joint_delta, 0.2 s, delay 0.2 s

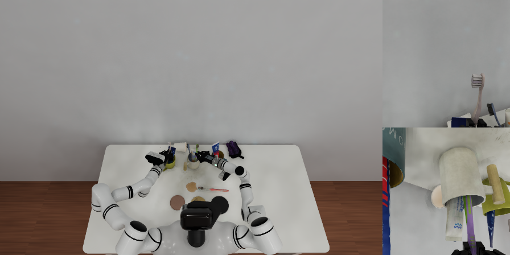R joints 35 123 -72 -60 65 50 116, 528 -31 185, 60 68 -42, -72 69 9, 12. L joints -41 -75 153 99 20 -39 -103, 519 143 237, 84 -27 -48, -33 -94 -5, 10. Camera -162 41 1469, 57 -2 -82, -3 -100 1

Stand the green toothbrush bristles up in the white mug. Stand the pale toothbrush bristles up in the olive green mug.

R521495506653610446344488 L500500500500500500500490
